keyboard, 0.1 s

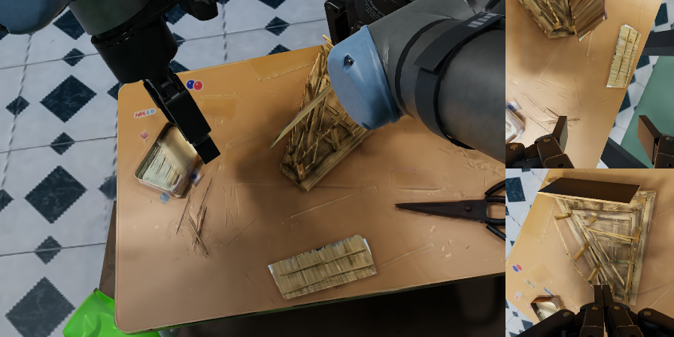R 28 581 457, -38 92 9, 66 34 -67, 2. L -151 555 348, 29 89 -36, 47 -46 -75, 65. Camera 727, -14 87 48, 99 16 0

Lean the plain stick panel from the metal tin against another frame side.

R> d14 f3 s2 k3 l3 x2 L> d4 r1 s25 i5 e4 j3 z2
